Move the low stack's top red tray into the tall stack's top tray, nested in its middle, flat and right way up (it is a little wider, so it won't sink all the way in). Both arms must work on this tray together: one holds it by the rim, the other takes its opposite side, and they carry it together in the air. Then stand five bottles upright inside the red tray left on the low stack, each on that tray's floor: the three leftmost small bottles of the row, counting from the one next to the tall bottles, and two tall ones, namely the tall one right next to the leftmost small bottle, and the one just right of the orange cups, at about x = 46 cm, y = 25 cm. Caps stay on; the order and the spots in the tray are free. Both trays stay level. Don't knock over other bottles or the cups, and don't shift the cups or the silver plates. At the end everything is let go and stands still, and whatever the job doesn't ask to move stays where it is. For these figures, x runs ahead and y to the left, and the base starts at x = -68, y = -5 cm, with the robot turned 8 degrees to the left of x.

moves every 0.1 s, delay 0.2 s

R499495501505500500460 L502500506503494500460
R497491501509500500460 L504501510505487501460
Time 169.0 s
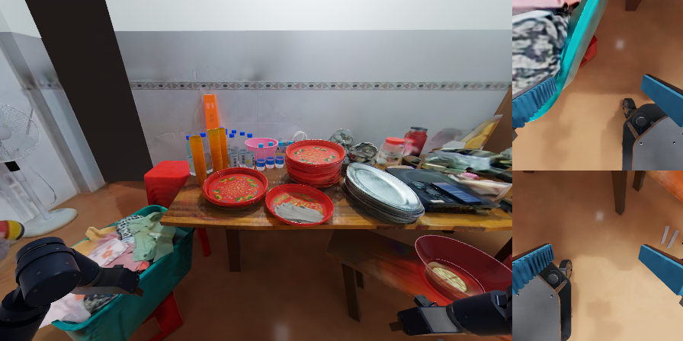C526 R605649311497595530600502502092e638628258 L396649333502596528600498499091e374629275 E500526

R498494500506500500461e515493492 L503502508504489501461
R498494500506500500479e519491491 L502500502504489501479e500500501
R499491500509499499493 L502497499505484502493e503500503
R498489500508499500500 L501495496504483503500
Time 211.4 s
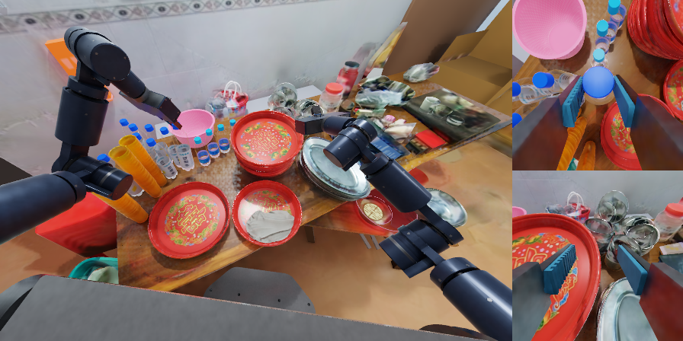C552 R547610402479550584597498525045e599600285 L425605384520592533582503443030e387584319 E507553

L505494463499533500490e472492495
L503494459500534500490e472492494
L502494456500533501490e473491493
L500495454499533500490e474490493
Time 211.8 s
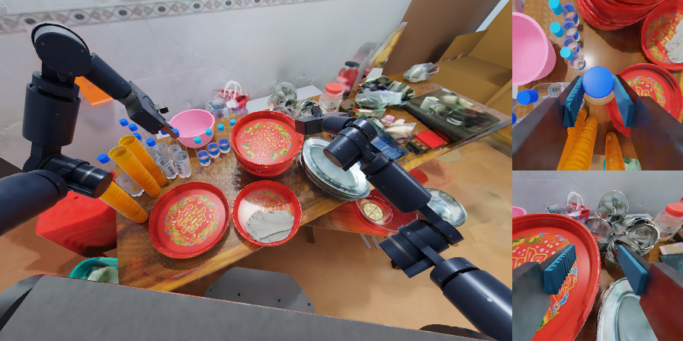C552 R547610402479550584597498526045e599600285 L428602368533593519542503409030e375581317 E507553

L498495452499532499490e475490492
L497494451499531499490e476490491
L495494451499530499490e478489492
L492495451499528498490e479490491
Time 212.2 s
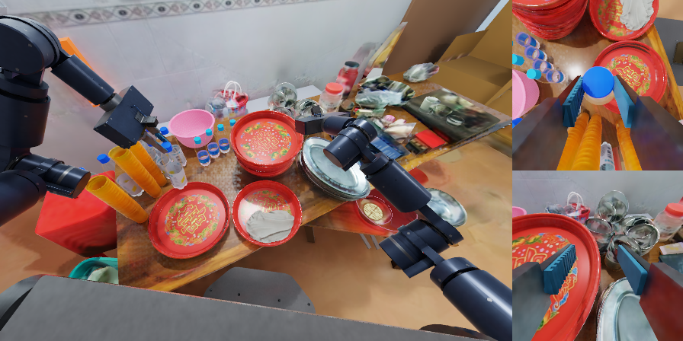C552 R547610402479550584597498526045e599600285 L427600347539592500493503400030e364577314 E507553

L491495454498526498490e481491491
L491495456498524498490e483490492
L490494458498522498490e484491491
L491495463497520498490e487492493
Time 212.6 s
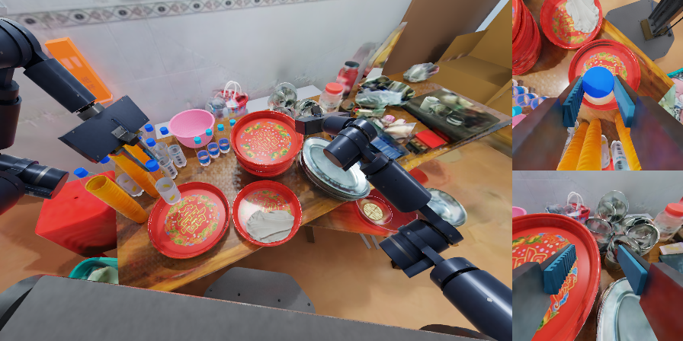C552 R547610402479550584597498526045e599600285 L424597327538591482454502411030e356573310 E507553

L491495467497517498490e488493493
L492495472498513498490e490494493
L493496478498511498490e492496495
L495497485499508498490e495497496
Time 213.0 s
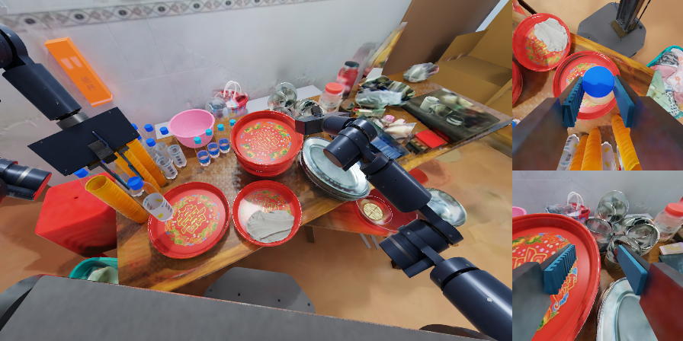C552 R547610402479550584597498526045e599600285 L420595312534589469432501427030e351570307 E507553

L497499492499504499490e497498498
L499500497e499499499
hold
hold
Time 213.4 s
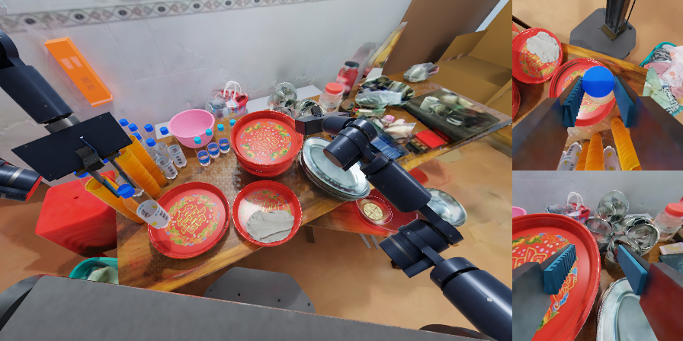C552 R547610402479550584597498526045e599600285 L418594308534588466426502432030e348570305 E507553

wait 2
L500513501e499508497
L501542502e496528489
L500563499e494541481
L498552496e495533482
L499522497e498514492
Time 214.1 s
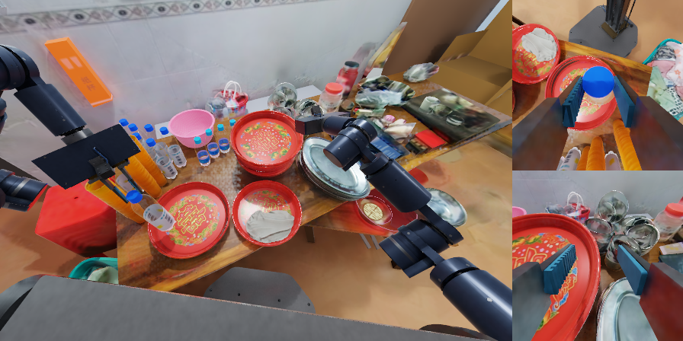C552 R547610402479550584597498526045e599600285 L419610309534588466426502433030e347577303 E507553

L500504499
hold
hold
hold
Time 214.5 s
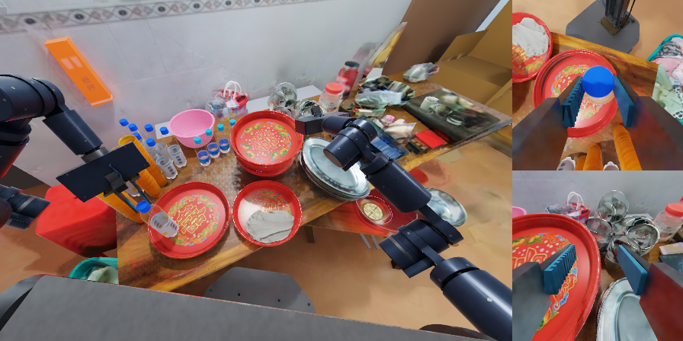C552 R547610402479550584597498526045e599600285 L418616308534588465426502432030e346583299 E507553

L500500500500500500527
L500500500500500500527
L500499500500500500518
hold
hold
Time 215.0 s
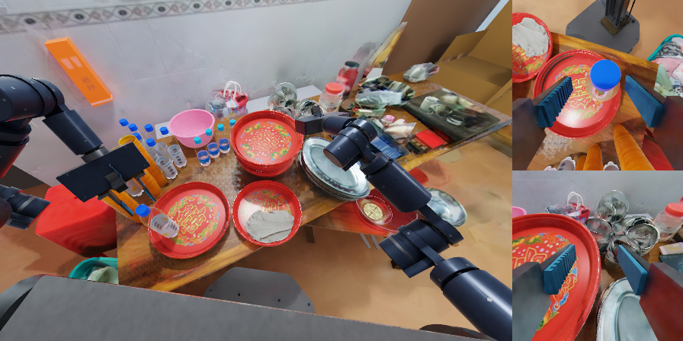C552 R547610402479550584597498526045e599600285 L418616308534588465426502432057e346583299 E507553

hold
L500494500
L499488501
L499486501
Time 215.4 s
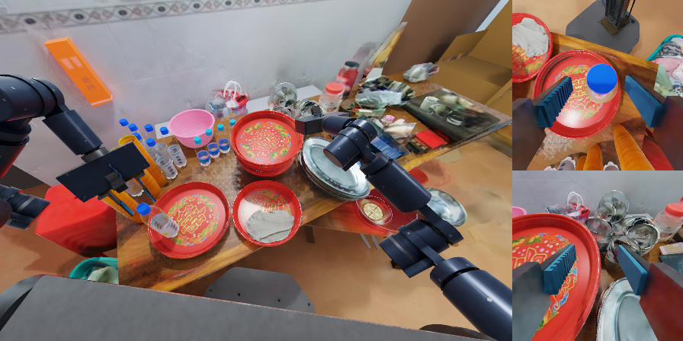C552 R547610402479550584597498526045e599600285 L419615308534587465426502433057e346582300 E507553

L499486501
L499486501
L500492501
L500497500
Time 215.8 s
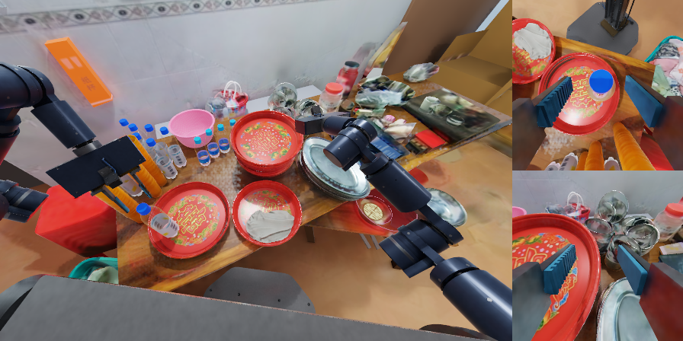C552 R547610402479550584597498526045e599600285 L418609308534588465426502433057e347579301 E507553

hold
hold
hold
L504500506500496500500e501499501
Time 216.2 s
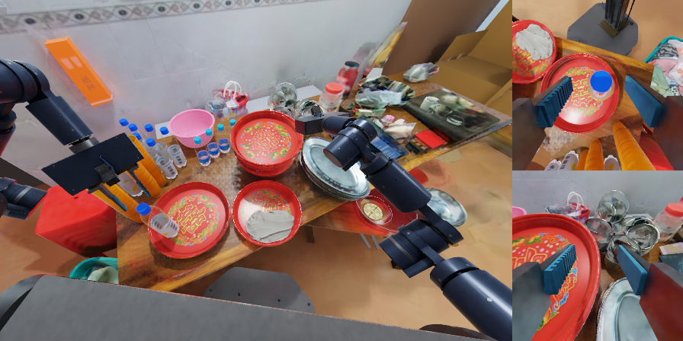C552 R547610402479550584597498526045e599600285 L418608308534588466426502433057e347578302 E507553

L514502521499487500500e504499504
L524504541497476500500e507498508
L530507561495466499500e510496510
L530511577495459499500e512495512
L525516590496455500500e514494513
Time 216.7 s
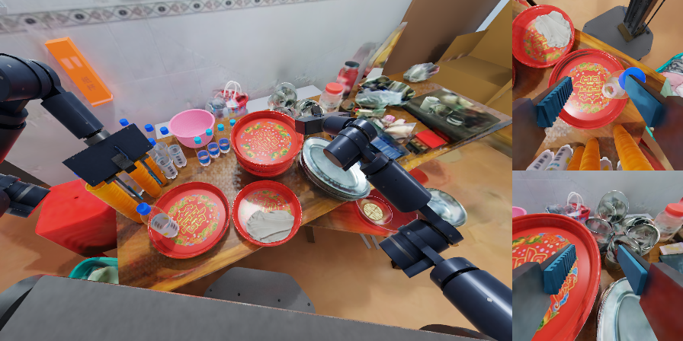C552 R547610402479550584597498526045e599600285 L427610325545586475454498411057e350577305 E507553

L515519598498454501500e516493515
L503520600500455501500e516492514
L494519595502459501500e516492513
L486516584504465501500e515492512
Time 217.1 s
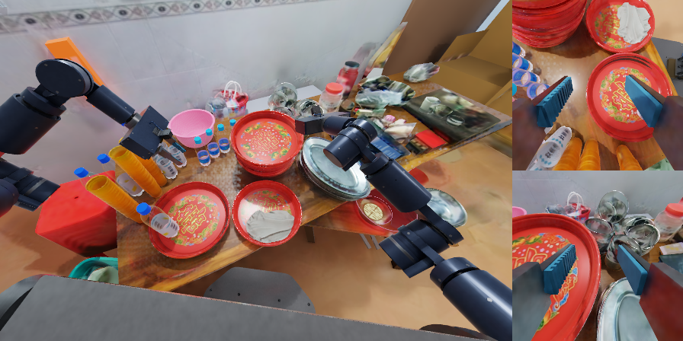C552 R547610402479550584597498526045e599600285 L434618367551586506523493403057e355575310 E507553

L483512569505472501500e512493509
L485507551504479501500e510494507
L490503529503488501500e506496504
L497500510502497500500e502499501
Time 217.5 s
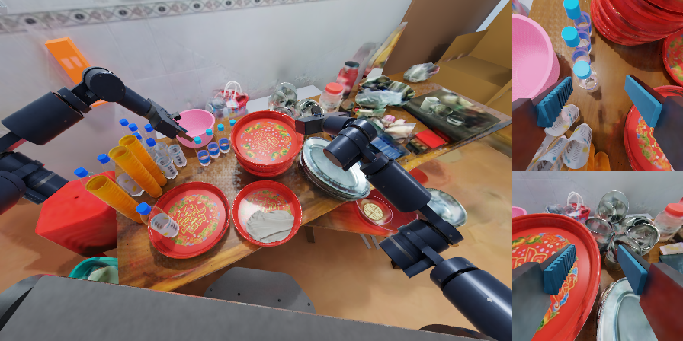C552 R547610402479550584597498526045e599600285 L428624397541586532563499423057e360572314 E507553

L499500502
hold
hold
hold
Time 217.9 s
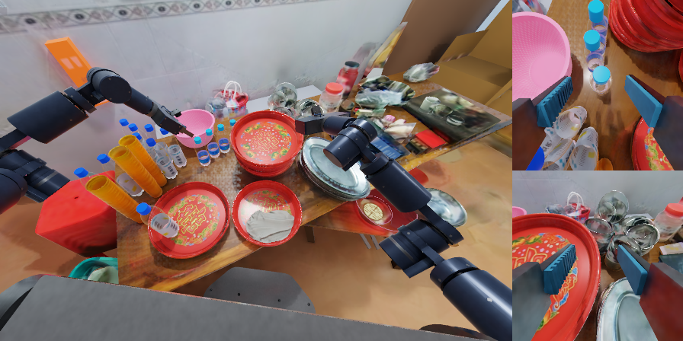C552 R547610402479550584597498526045e599600285 L427624400539585535566500425057e363573315 E507553

L506515504e507506502
L516544510e519519505
L517550509e521522505
L509525503e511511502
L503505500
hold
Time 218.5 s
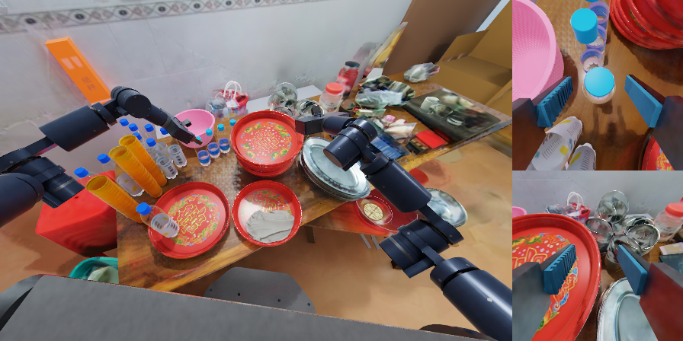C552 R547610402479550584597498526045e599600285 L432640403539585534566500425057e367578316 E507553

hold
hold
L500500500499500500460
L500499500500500500460
L500499500500500500461
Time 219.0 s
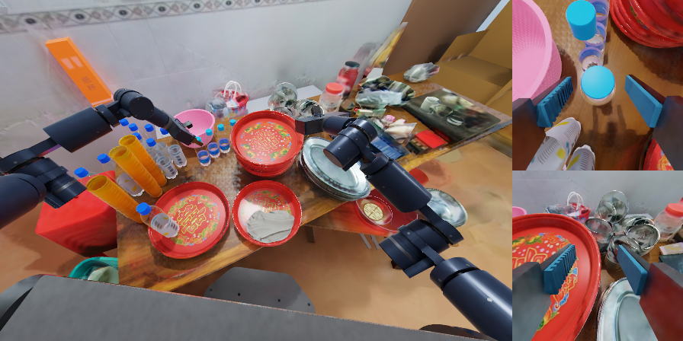C552 R547610402479550584597498526045e599600285 L432640403539585534566500425039e368578316 E507553

L499501500500500500471
L500500500500500500471
L500499500500500500471
L500493500
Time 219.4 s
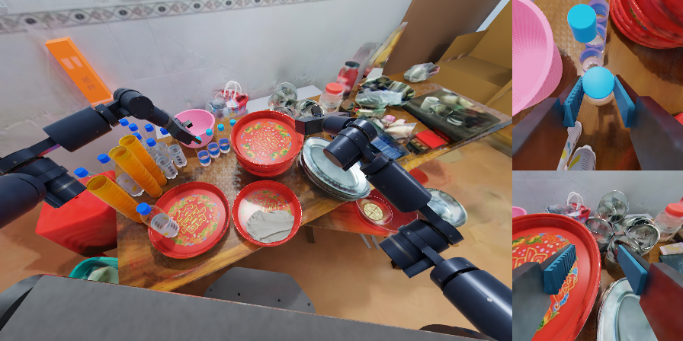C552 R547610402479550584597498526045e599600285 L433640403540585534566500425030e368578316 E507553

L500488500
L500486500
L500486501
L500492501
L500497500
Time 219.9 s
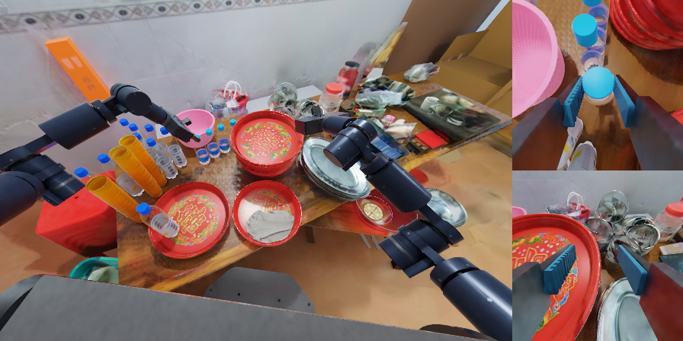C552 R547610402479550584597498526045e599600285 L432635403539586534566500425030e368576317 E507553

hold
hold
hold
L505497496500502500490e501498501
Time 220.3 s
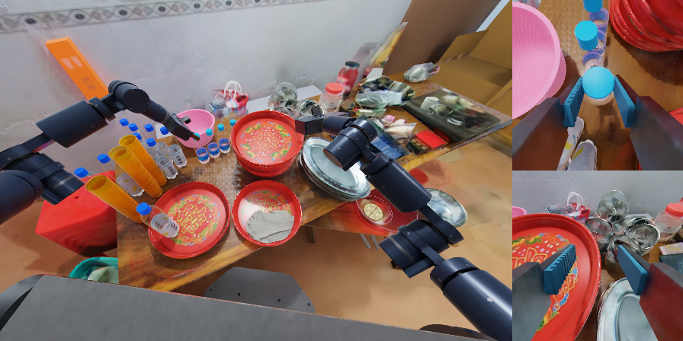C552 R547610402479550584597498526045e599600285 L432634403539585534566500425030e367575317 E507553

L519488483499509499490e500496501
L534477464499518499490e499494501
L544468445500526499490e497492500
L545463428500532499490e495489500
L540462414501537499490e495488500
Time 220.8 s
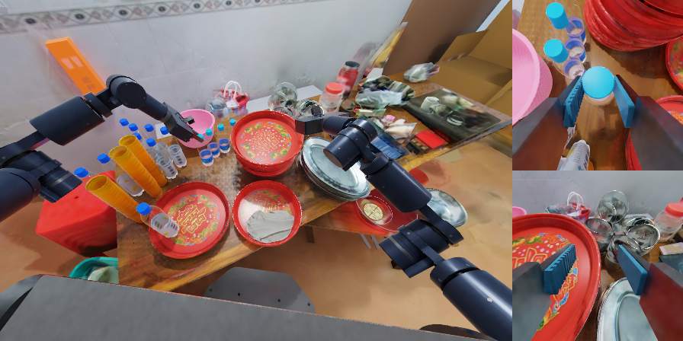C552 R547610402479550584597498526045e599600285 L445625388548585522544499410030e367573317 E507553

L529465406502539501490e495488500
L516470404502539502490e496488500
L503476409503538503490e497489500
L493482423503533503490e497491500
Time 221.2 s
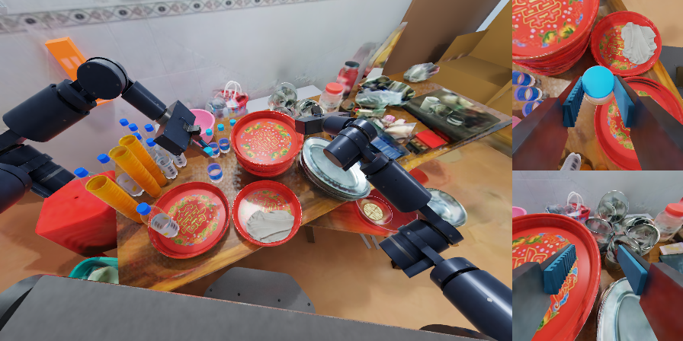C552 R547610402479550584597498526045e599600285 L459610348552585494487501401030e365568317 E507553

L490489443502525503490e498493500
L492494466501515502490e499495500
L497498488500505501490e499498500
hold
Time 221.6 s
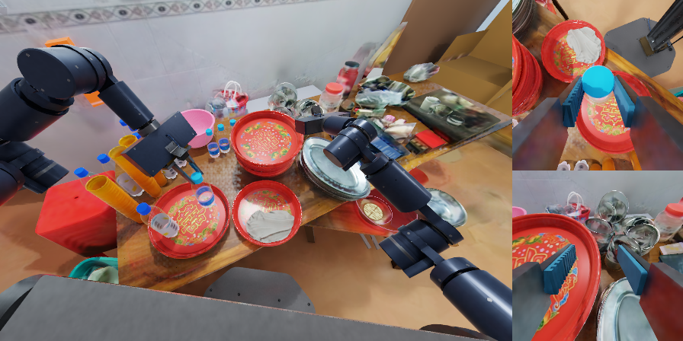C552 R547610402479550584597498526045e599600285 L455605322543588478450503413030e364565317 E507553

hold
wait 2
L500517503e497510497
L501555505500499500490e493532491
L500581500e490546485
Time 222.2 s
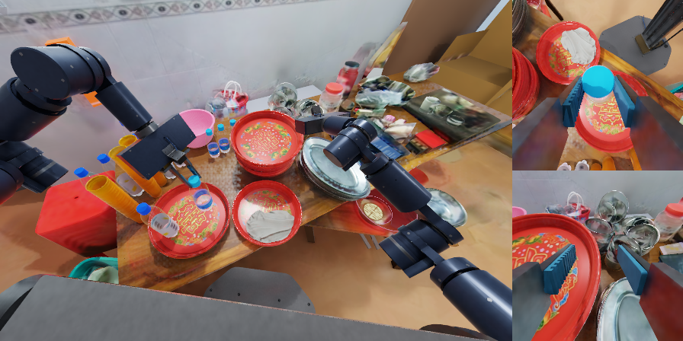C552 R547610402479550584597498526045e599600285 L456606322543587478449503414030e363569316 E507553

L498567494499500500490e492538485
L498529495e496517493
L500505499
hold
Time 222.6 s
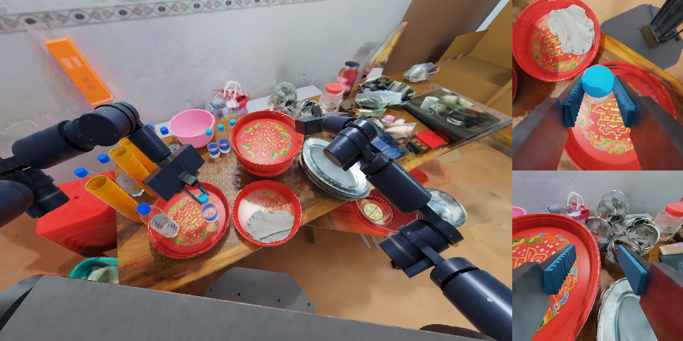C552 R547610402479550584597498526045e599600285 L455632322543587477450502414030e361580312 E507553

hold
hold
L500500500500500500527
L500500500500500500527
L500500500500500500519
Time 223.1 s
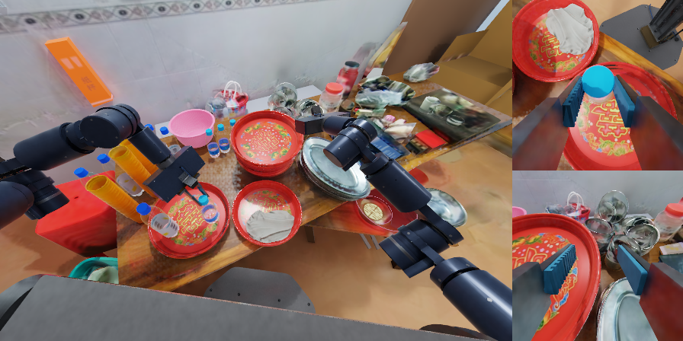C552 R547610402479550584597498526045e599600285 L455632322543587477450502414037e361581312 E507553

hold
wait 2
L499494500
L499488500
L499486500e506505501
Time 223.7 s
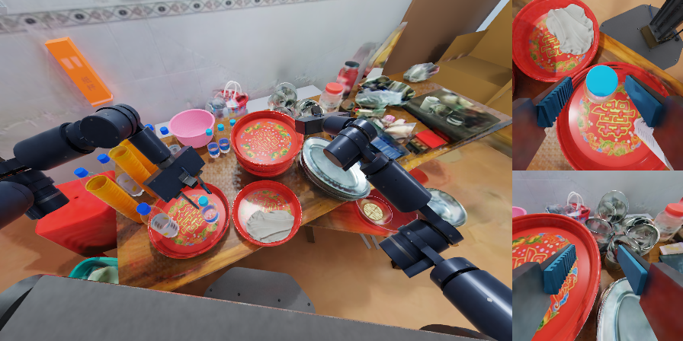C552 R547610402479550584597498526045e599600285 L455631322543587478450503413057e361581312 E507553

L499486501e507508501
L500486500
L500492500
L500498501
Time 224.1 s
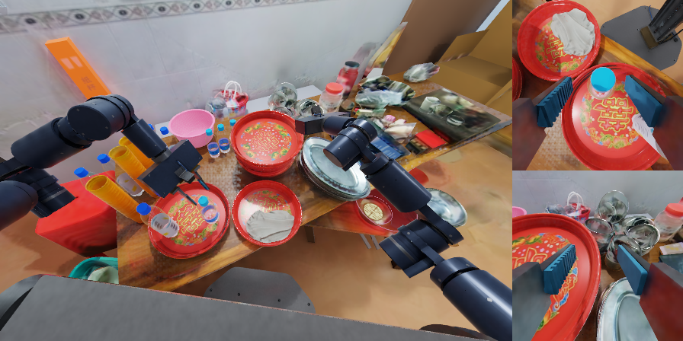C552 R547610402479550584597498526045e599600285 L454625323543588478450503413057e362581313 E507553

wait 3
L501500505500498500500e501499501
L504500519500492500500e503498502
L507501538500484501500e506497504
L508501556500477501500e509495506
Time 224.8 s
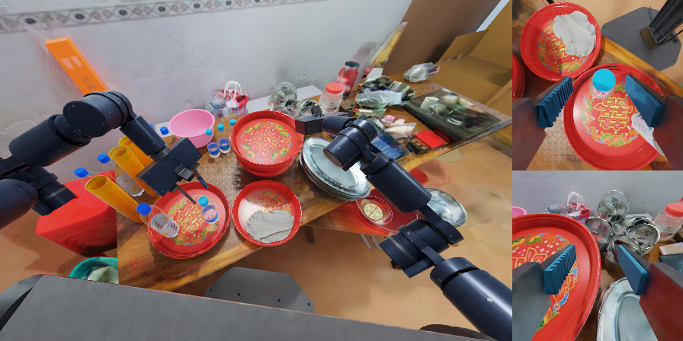C552 R547610402479550584597498526045e599600285 L455624325544587480454502411057e363580314 E507553

L506501569500471500500e510494507
L501501578499468499500e512493508
L495500584499466499500e514491508
L488500586500464499500e515490509
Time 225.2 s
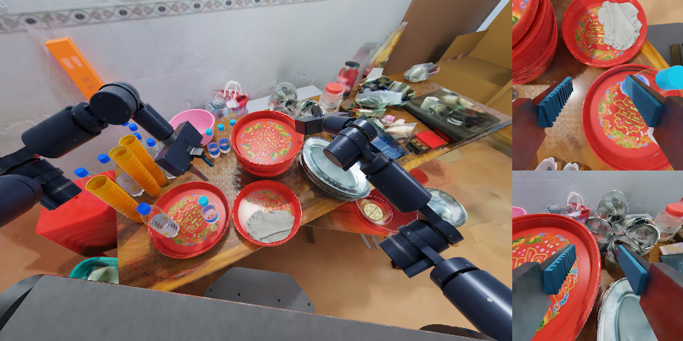C552 R547610402479550584597498526045e599600285 L458625355548588499495501400057e368577316 E507553

L482498583501465499500e515490508
L476498577501467499500e515490508
L473498567501470498500e514490507
L472498556501474498500e511491505
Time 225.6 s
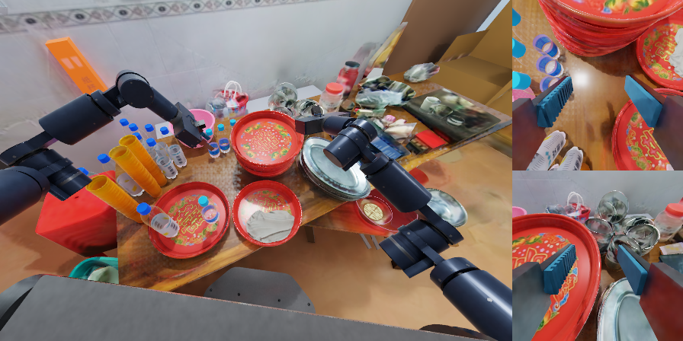C552 R547610402479550584597498525045e599600285 L450625391543587524548501412057e374573320 E507553

L473498544501478499500e510492505
L480498531501484499500e508494503
L489498517501492499500e505496502
L496499506e502498501
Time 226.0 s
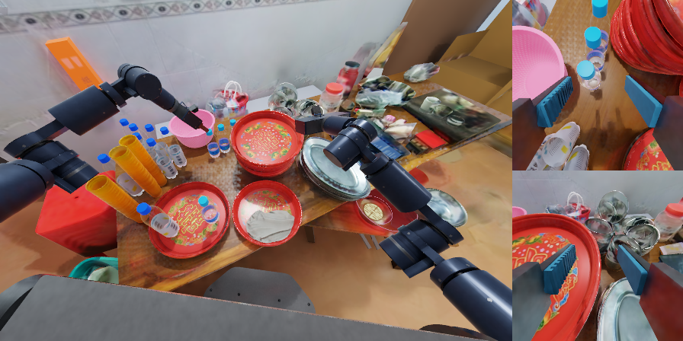C552 R547610402479550584597498525045e599600285 L439625411534586539574500433057e378570322 E507553

hold
hold
hold
hold
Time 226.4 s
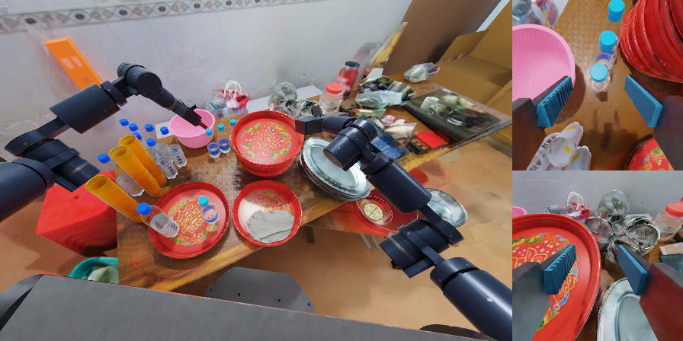C552 R547610402479550584597498525045e599600285 L438624412534585540576500435057e380570322 E507553

L503509505e507502502
L510529513e522507504
L515543516e531510504
L512537510e526508503
L506516503e512504501
L501503500
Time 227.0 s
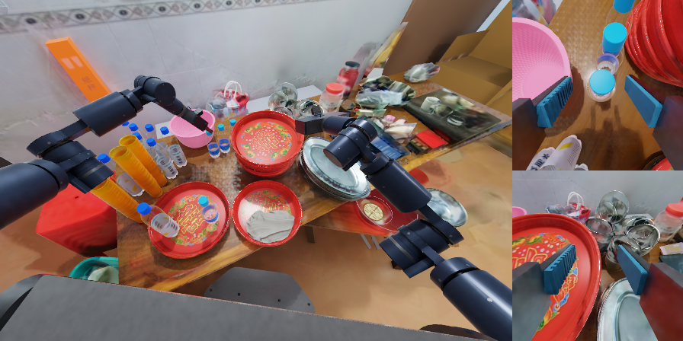C552 R547610402479550584597498525045e600600285 L443639418534585540577500436057e387572323 E507553

hold
hold
hold
L500500500500500500460
L500500500500500500460
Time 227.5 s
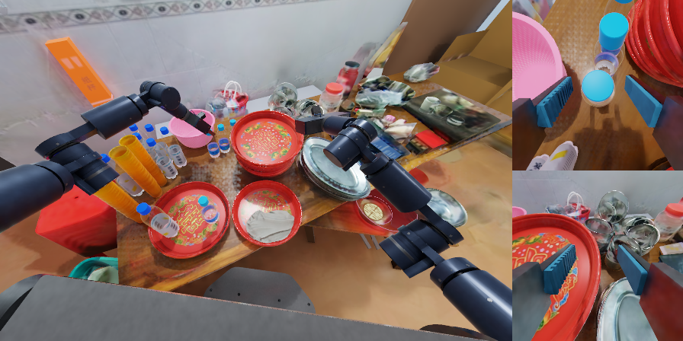C552 R547610402479550584597498525045e600600285 L443639418534585540576500435057e389574323 E507553

L500499500500500500461
L500500500500500500471
L500500500500500500471
L500500500500500500471
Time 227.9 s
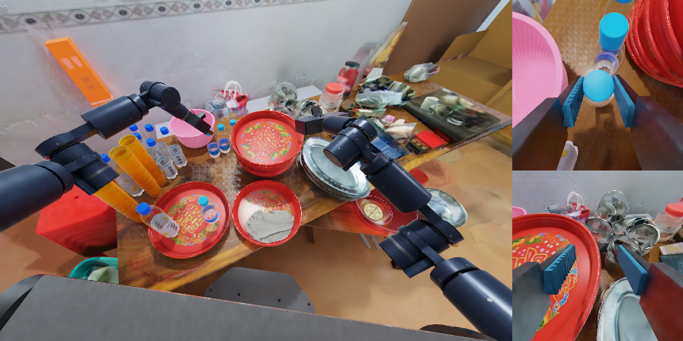C552 R547610402479550584597498525045e600600285 L443639418534585540576500435030e389573323 E507553

L500494500
L500488500
L500486501
L500485501
L500492500
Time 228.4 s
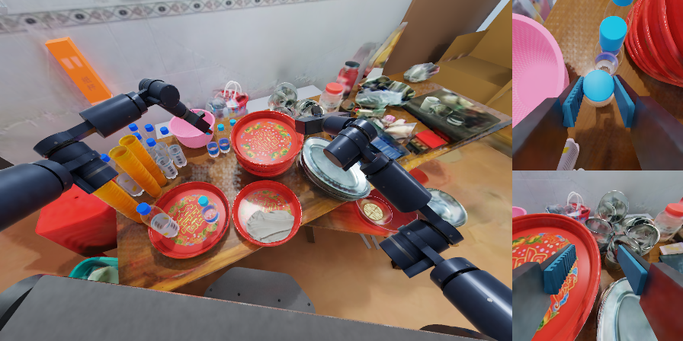C552 R547610402479550584597498525045e600600285 L443636418533586540576501435030e389572324 E507553

L500498500
hold
hold
hold
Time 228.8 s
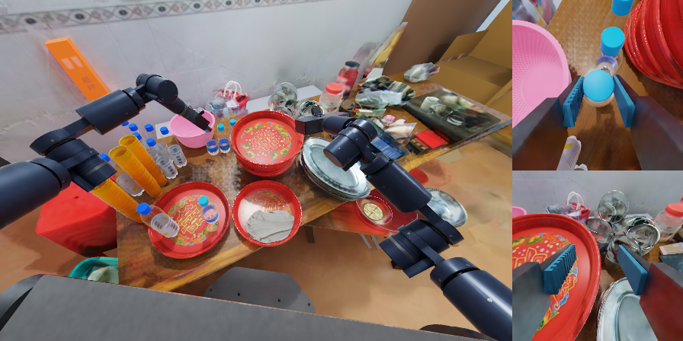C552 R547610402479550584597498525045e600600285 L443634418533585540576501435030e387571324 E507553

L499498498500501500490e499499500
L496495493500505500490e491498499
L491491484500510500490e480498497
L486486475499515500490e470497494
L483483465500520501490e464495491
L482480454501524501490e456494486
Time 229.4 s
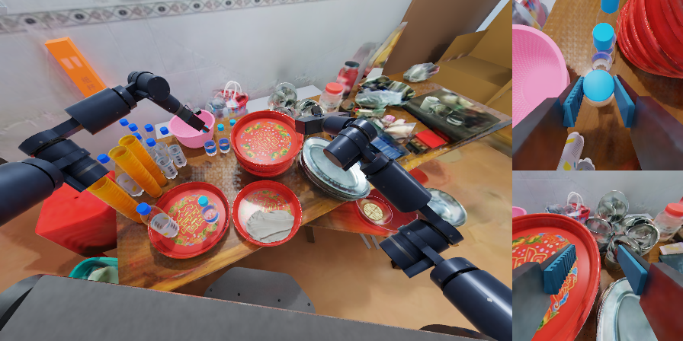C552 R547610402479550584597498525045e600600285 L439630411539586534565500424030e379570322 E507553

L480478442501528501490e453492482
L477478432501531502490e453490478
L474479423501532502490e453487474
L474480416501534502490e455485471
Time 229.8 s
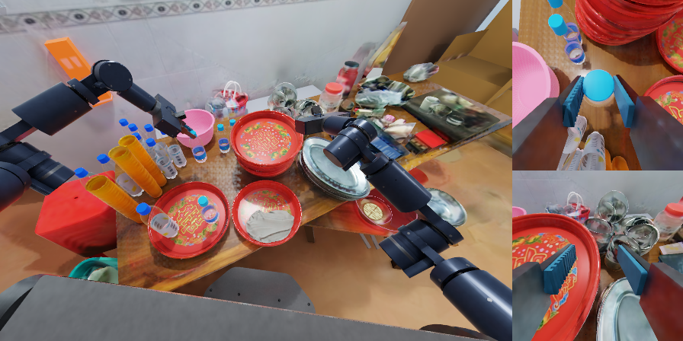C552 R547610402479550584597498526045e599600285 L431621387548586517527503404030e361567314 E507553

L474482414501534502490e461484471
L475484415500531502490e465484471
L476487423499528502490e472484473
L479490434499524501490e479486477
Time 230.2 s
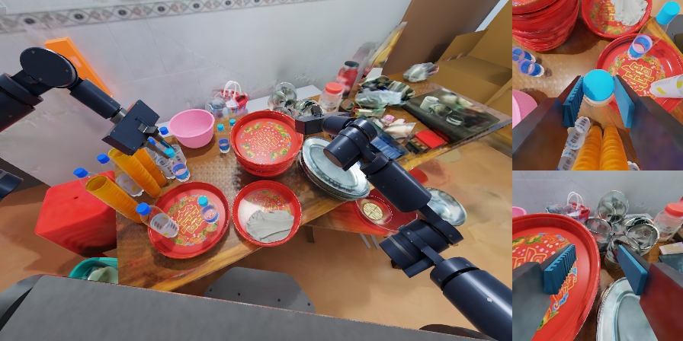C552 R547610402479550584597498526045e599600285 L421612349548587492476505403030e344561303 E507553

L483493450499517501490e484489482
L490496471499510501490e492493490
L496498490499503500490e498498497
hold
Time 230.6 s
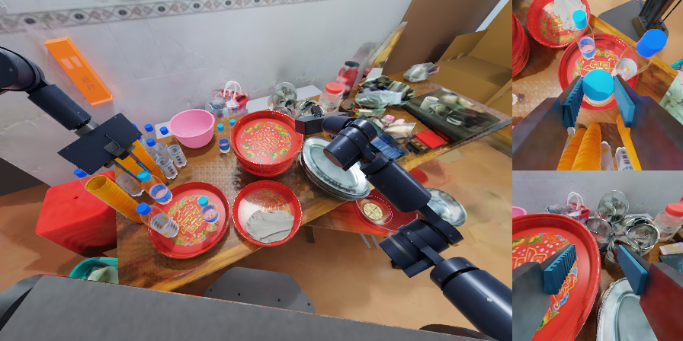C552 R547610402479550584597498526045e599600285 L414609328543587478450503413030e336556295 E507553

hold
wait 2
L501514501e500505500
L501543503e498514498
L500562501e497521495
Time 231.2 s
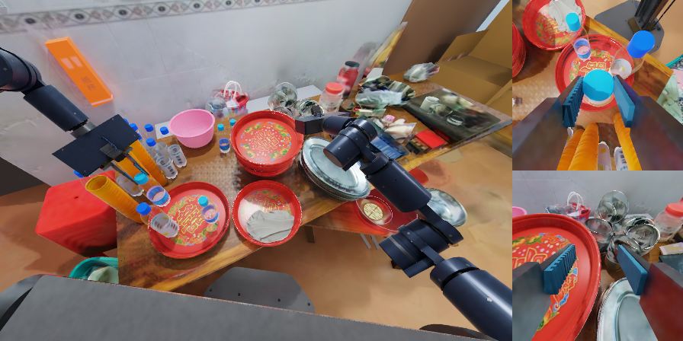C552 R547610402479550584597498526045e599600285 L414610327544587478450504413030e335558294 E507553

L498552496e497517495
L499523496e499507497
L500504499
hold
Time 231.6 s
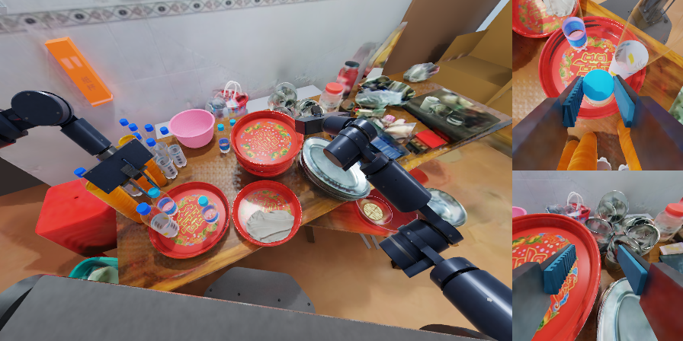C552 R547610402479550584597498526045e599600285 L414630327543587478450503413030e335563293 E507553

hold
hold
L500499501500500500527
L500500500500500500527
L500500500500500500518
